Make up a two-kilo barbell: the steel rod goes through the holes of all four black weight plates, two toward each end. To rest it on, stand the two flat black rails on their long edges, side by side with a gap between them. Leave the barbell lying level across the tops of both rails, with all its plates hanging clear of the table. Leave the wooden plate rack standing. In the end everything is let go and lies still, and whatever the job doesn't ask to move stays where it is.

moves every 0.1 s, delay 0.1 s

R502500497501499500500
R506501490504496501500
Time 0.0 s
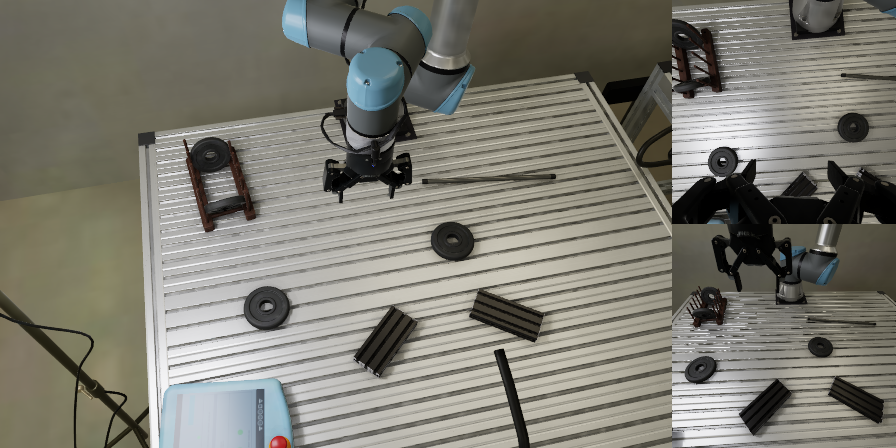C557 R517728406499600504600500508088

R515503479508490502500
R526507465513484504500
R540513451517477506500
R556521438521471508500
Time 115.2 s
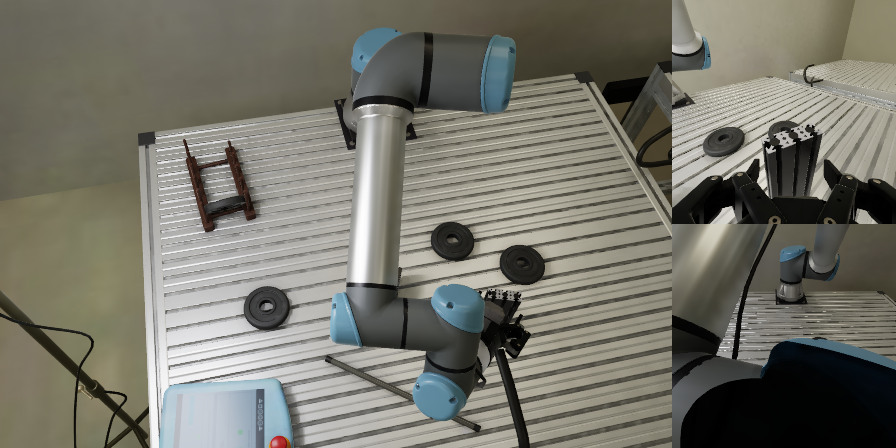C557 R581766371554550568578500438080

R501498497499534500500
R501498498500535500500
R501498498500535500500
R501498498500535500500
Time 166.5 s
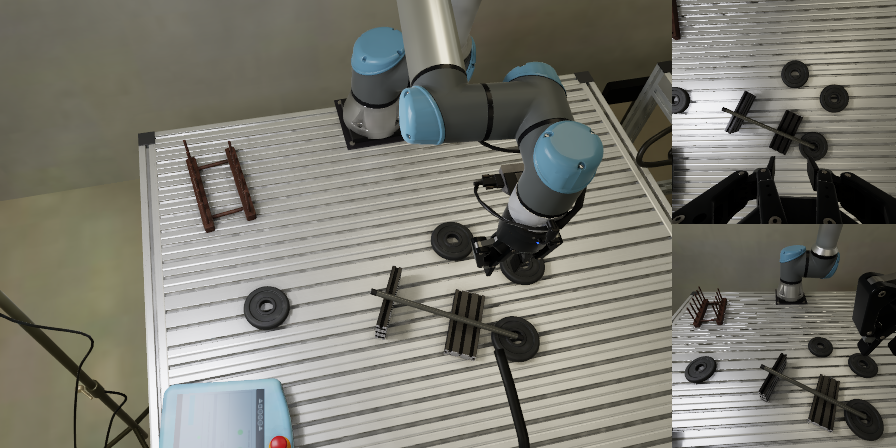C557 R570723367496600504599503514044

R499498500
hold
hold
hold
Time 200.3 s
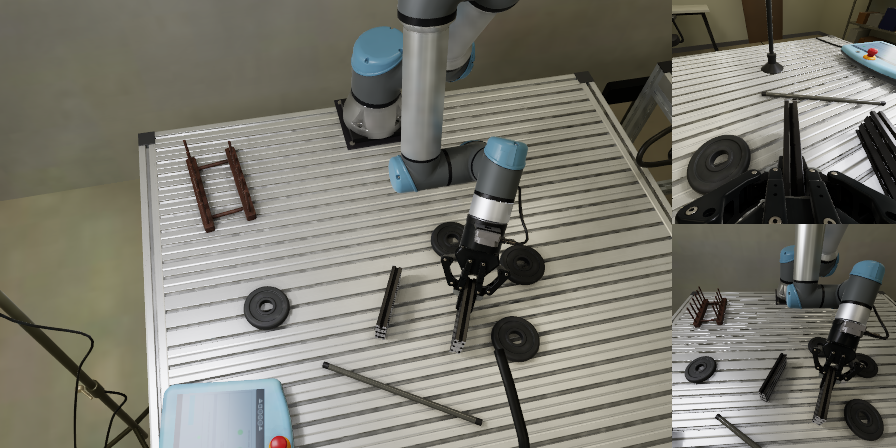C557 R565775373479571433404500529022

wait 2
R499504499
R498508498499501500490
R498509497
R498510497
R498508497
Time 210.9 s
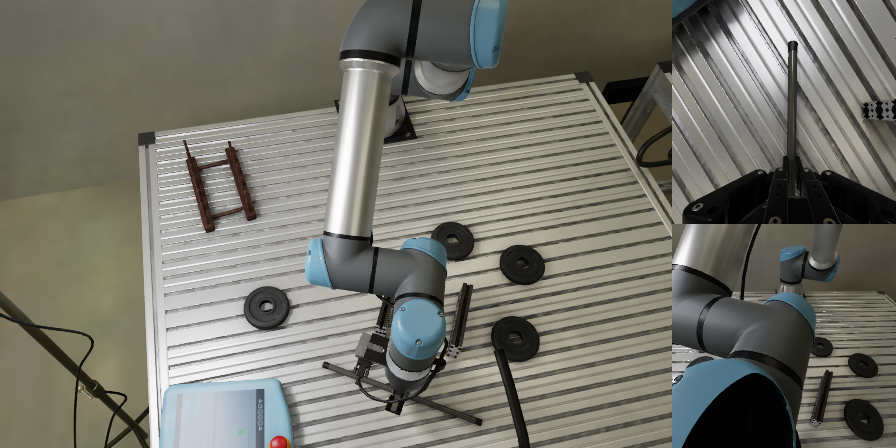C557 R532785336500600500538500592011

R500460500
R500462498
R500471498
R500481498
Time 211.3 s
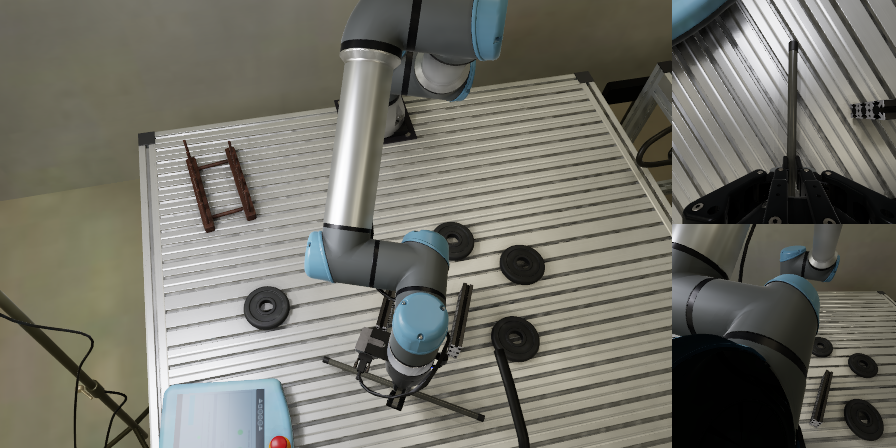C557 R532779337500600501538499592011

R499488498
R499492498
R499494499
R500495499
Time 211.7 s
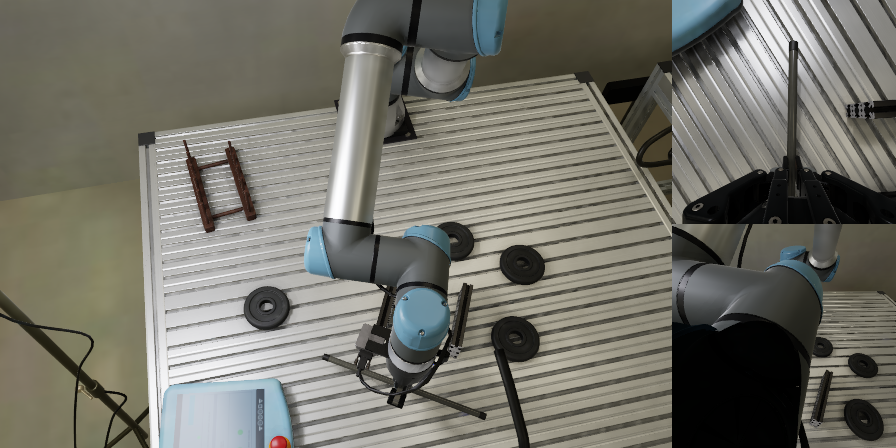C557 R532776337500600501538499592011

R500497499
hold
hold
hold
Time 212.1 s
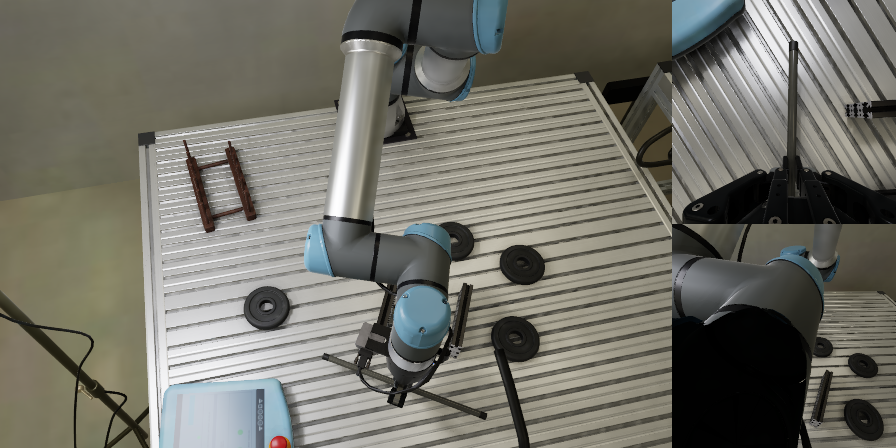C557 R532775336500600500538500592011

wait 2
R514493514500498500490
R545478546500495500490
R572465581500492500490
R565468575500493500490
R561471575500493500490
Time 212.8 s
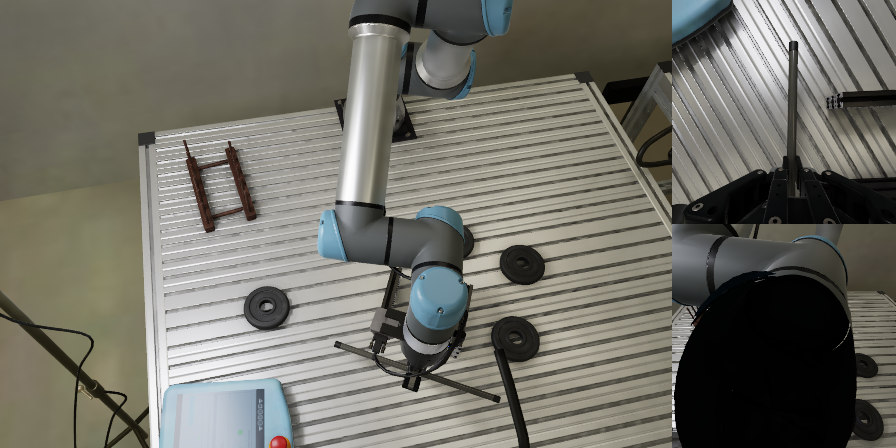C557 R540770344500600500535500594011

R540482553500495500490
R525490535
R514495520
R507498510
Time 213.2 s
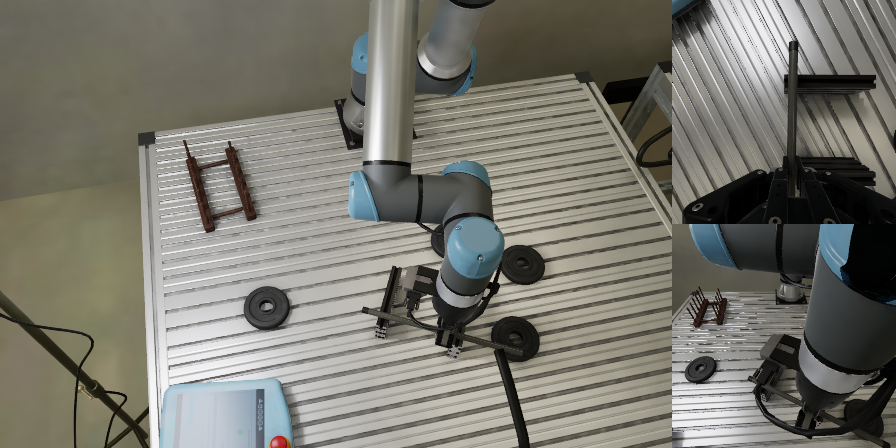C557 R552765358500600500531500595011

R504499505
R502500503
R501500502
hold
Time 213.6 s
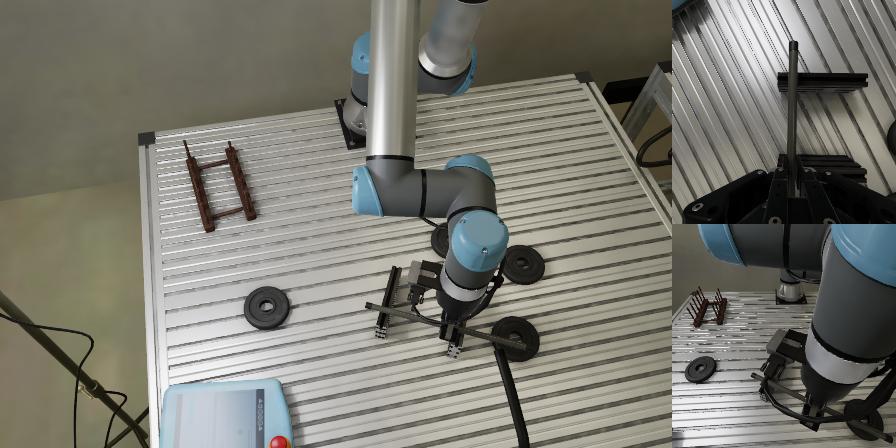C557 R553764360500600500530500595011

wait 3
R499505499
R499510499
R499513499
R500515499
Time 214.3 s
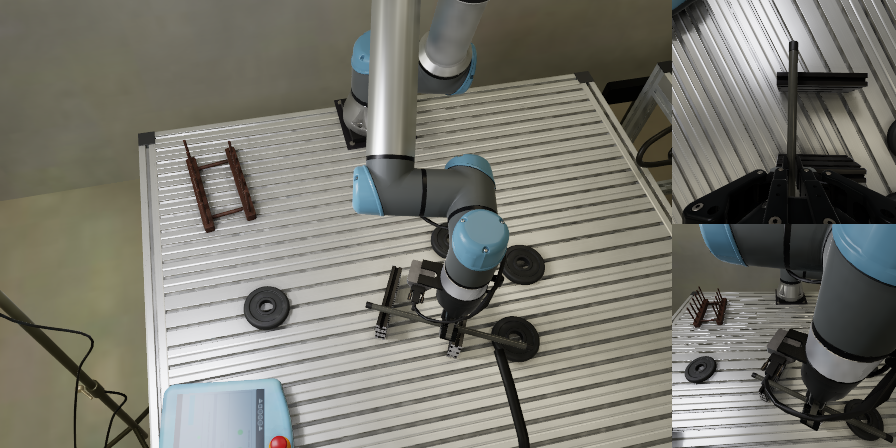C557 R554765360500600500530500595011

R500514500
R500512500
R500509500
R500507500
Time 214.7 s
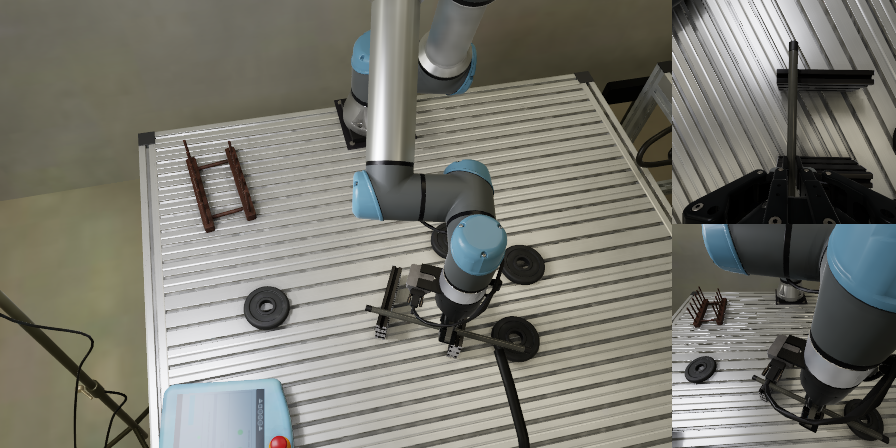C557 R554768360500600500530500595012

R500506500
R500505500
R500504500
R500503501
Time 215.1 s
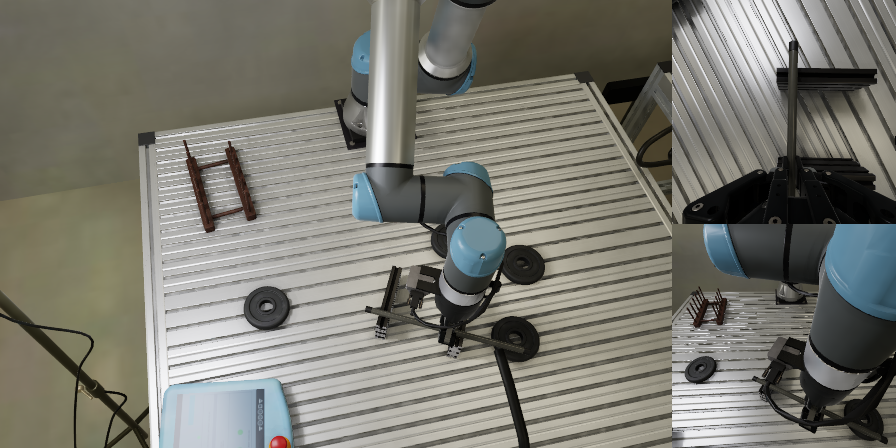C557 R554769360500600500530500595012

R500502501500500500514
R500502501500500500511
R500501500500500500511
R500500500500500500511
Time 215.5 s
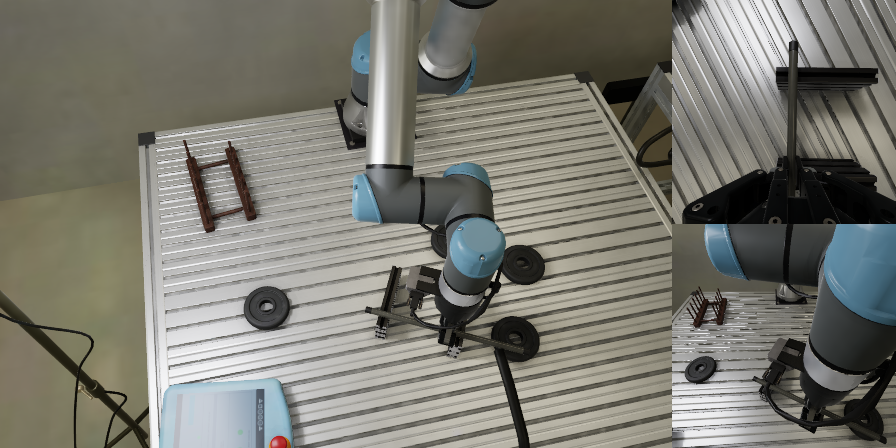C557 R554770360500600500530500595016

hold
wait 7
R500492499
R500485499
R500469499500500500540
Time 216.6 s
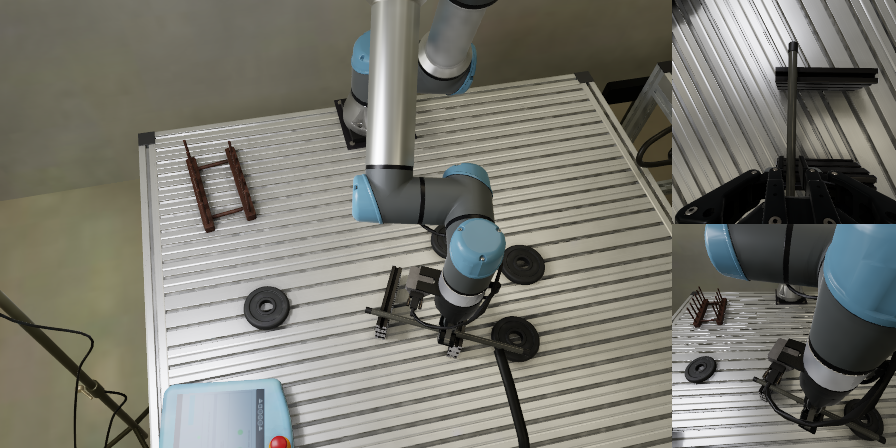C557 R554769360500600500530500595022

R500454500500500500540
R500460500500500500540
R500469500500500500540
R499482500500500500540
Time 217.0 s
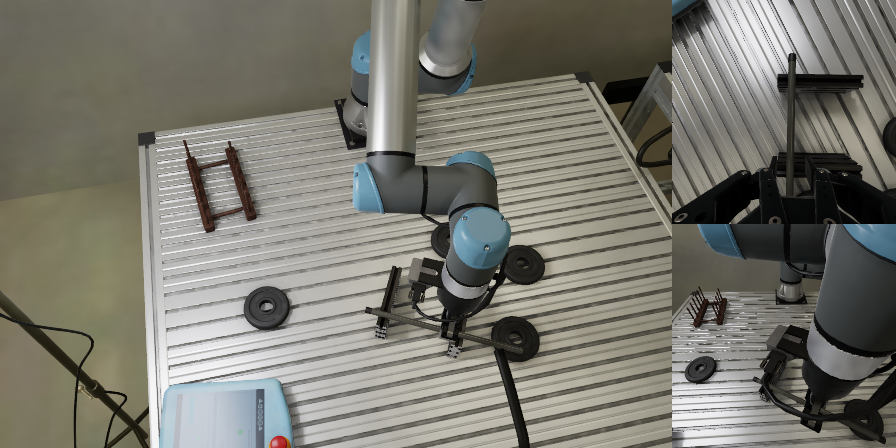C557 R554761360500600500530500595047

R499490500500500500533
R499495500500500500525
R499497500500500500525
R500499500500500500510
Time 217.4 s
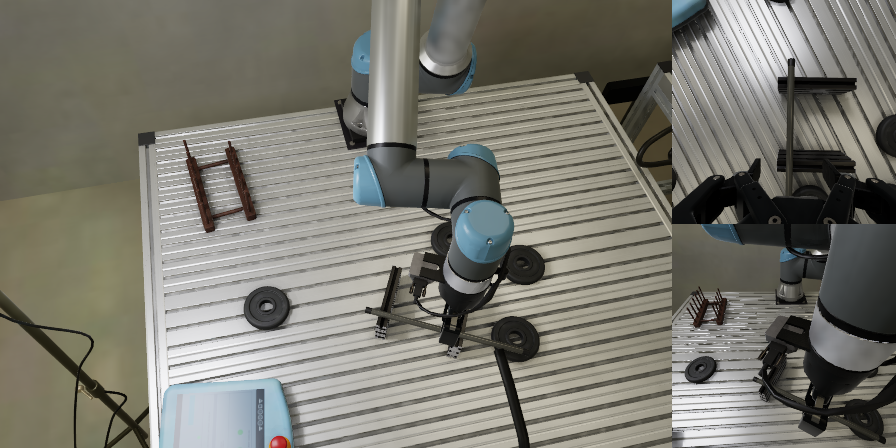C557 R554758360500600500530500595083

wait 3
R489503499500502500500
R459509498500508500500
R417518500500517500500
R371528507500527500500
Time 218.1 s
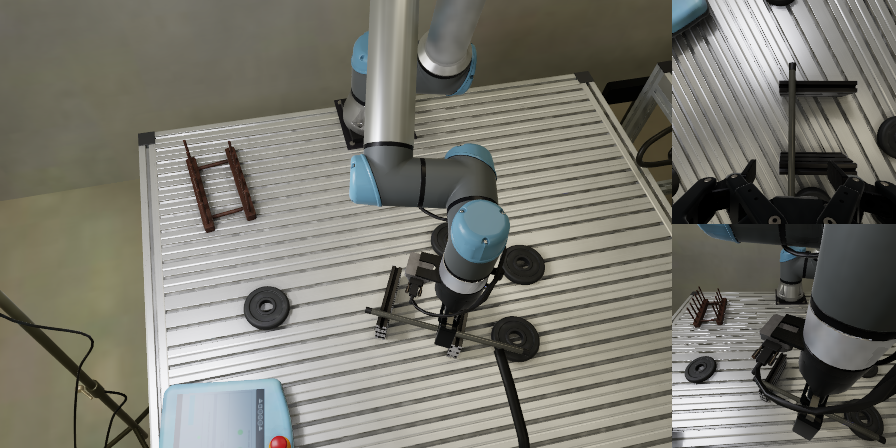C557 R550758360500600500533500595088

R386525508500524500500
R360531521500530500500
R395524520500523500500
R372529535500528499500
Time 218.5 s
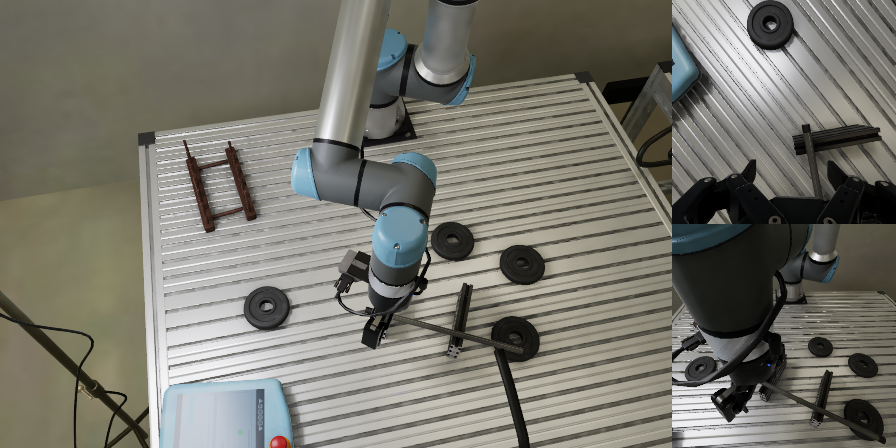C557 R521764362500600500551500586088

R404523529500522499500
R384527544500527499500
R378529556500530500500
R402524548501524500500
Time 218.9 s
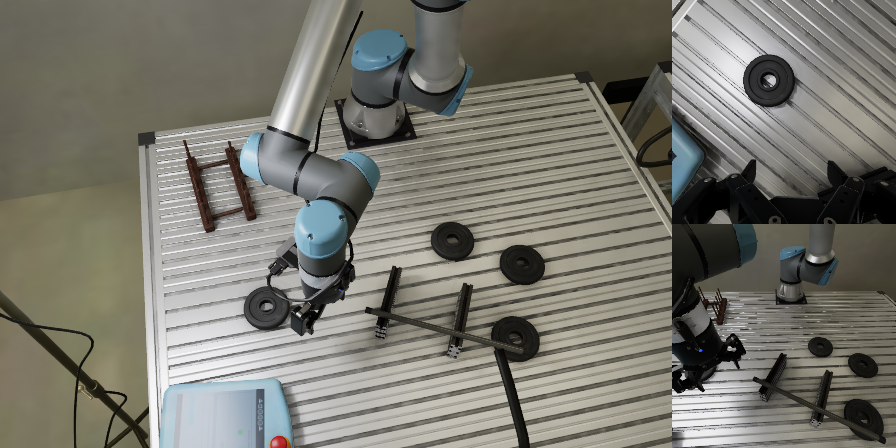C557 R494769370500600500568500573088

R408524552501524500500
R430519544501518500500
R452514532501513500500
R471510521500508500500
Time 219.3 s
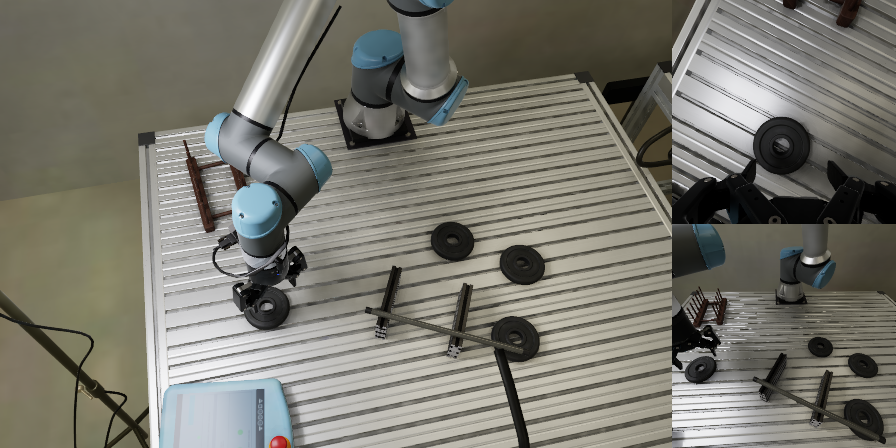C557 R471774382500600500581500558088

R485507512500505500500
R494505507
R498504504
R500503502
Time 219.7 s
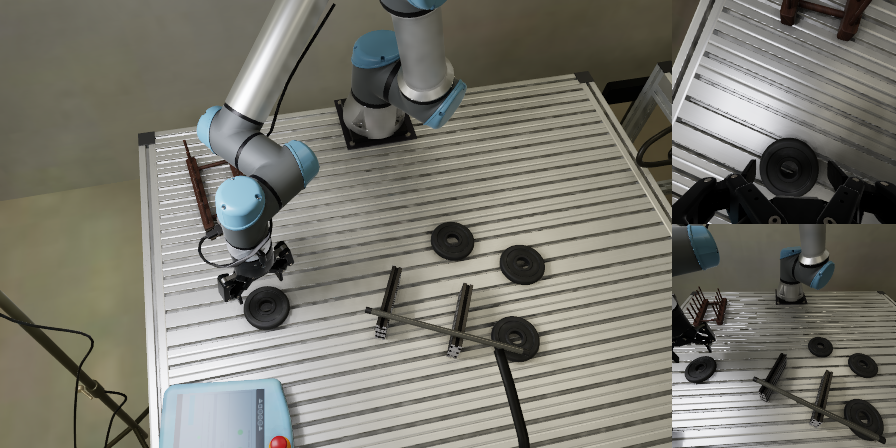C557 R466776385499600500584501554088

R500502501
hold
hold
hold
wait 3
